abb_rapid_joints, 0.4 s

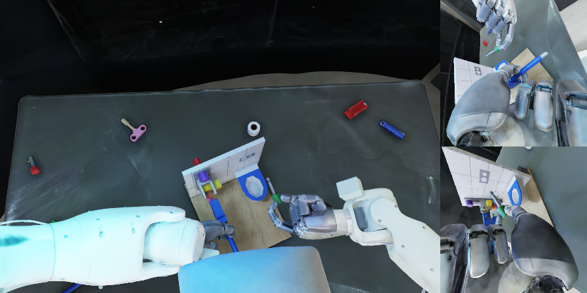R joints 13 -57 56 107 132 -59 -8, 348 -94 148, 68 63 -36, 50 -77 -39, 15, tips -39 -84 195, -36 -104 194, -20 -77 98, -1 -80 91, 17 -86 81. L joints 123 -42 -47 131 55 -43 -22, 277 23 163, 2 -87 -49, -26 47 -84, 10, tips -40 89 191, -41 106 191, -20 75 101, 1 78 94, 18 84 83. Camera 176 51 1037, 33 -2 -94, -6 -100 0
T_ROB_R: MoveAbsJ [13.0,-56.8,56.1,107.3,132.2,-59.3,-8.5], vmax, fine, tool0;
T_ROB_R: g_MoveTo 14.5;
T_ROB_R: Set_thumb [-38.8,-84.5,194.9];
T_ROB_R: Set_index [-36.1,-104.5,194.1];
T_ROB_R: Set_middle [-20.3,-77.0,98.0];
T_ROB_R: Set_ring [-0.6,-80.1,91.3];
T_ROB_R: Set_little [16.9,-86.3,80.9];
T_ROB_L: MoveAbsJ [123.1,-41.7,-46.7,130.6,55.0,-43.1,-22.1], vmax, fine, tool0;
T_ROB_L: g_MoveTo 9.6;
T_ROB_L: Set_thumb [-40.5,88.7,190.8];
T_ROB_L: Set_index [-41.0,106.1,191.4];
T_ROB_L: Set_middle [-20.3,75.3,100.7];
T_ROB_L: Set_ring [0.6,77.6,94.5];
T_ROB_L: Set_little [18.3,83.7,82.6];

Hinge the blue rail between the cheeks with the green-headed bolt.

T_ROB_R: MoveAbsJ [46.2,-57.9,25.8,104.6,116.1,-59.7,-18.5], vmax, fine, tool0;
T_ROB_R: g_MoveTo 0.0;
T_ROB_R: Set_thumb [-38.8,-84.3,195.0];
T_ROB_R: Set_index [-36.1,-104.4,194.0];
T_ROB_R: Set_middle [-20.3,-76.9,98.2];
T_ROB_R: Set_ring [-0.6,-80.0,91.3];
T_ROB_L: g_MoveTo 0.0;
T_ROB_L: Set_thumb [-40.5,88.7,190.9];
T_ROB_L: Set_index [-40.9,106.0,191.4];
T_ROB_L: Set_ring [0.5,77.7,94.3];
